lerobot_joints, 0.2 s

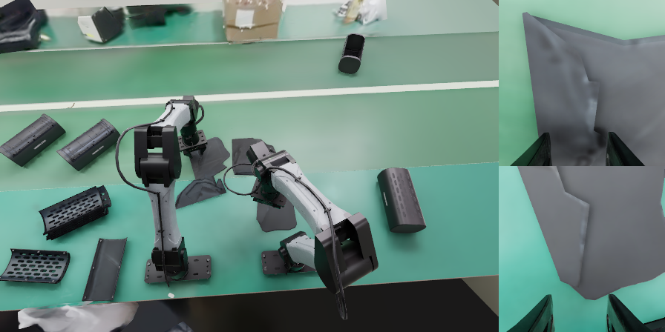R joints 23 67 48 -67 1 46, 170 -112 96, 7 0 -100, -38 -92 -2, 37. L joints -5 127 99 -63 0 -23, 420 143 24, -1 1 -100, 31 -95 -1, 38. Camera -155 -34 854, 52 -3 -85, -6 -100 0
{"right_j1.pos": 23.0, "right_j2.pos": 67.0, "right_j3.pos": 47.8, "right_j4.pos": -67.4, "right_j5.pos": 1.4, "right_j6.pos": 45.6, "right_grip.pos": 38, "left_j1.pos": -5.4, "left_j2.pos": 127.2, "left_j3.pos": 99.4, "left_j4.pos": -62.8, "left_j5.pos": -0.5, "left_j6.pos": -23.2, "left_grip.pos": 39}

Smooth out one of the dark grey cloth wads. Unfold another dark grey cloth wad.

{"right_j1.pos": 27.4, "right_j2.pos": 69.5, "right_j3.pos": 49.1, "right_j4.pos": -65.1, "right_j5.pos": 6.3, "right_j6.pos": 54.8, "right_grip.pos": 39, "left_j1.pos": -5.4, "left_j2.pos": 127.2, "left_j3.pos": 99.4, "left_j4.pos": -62.8, "left_j5.pos": -0.5, "left_j6.pos": -23.2, "left_grip.pos": 39}
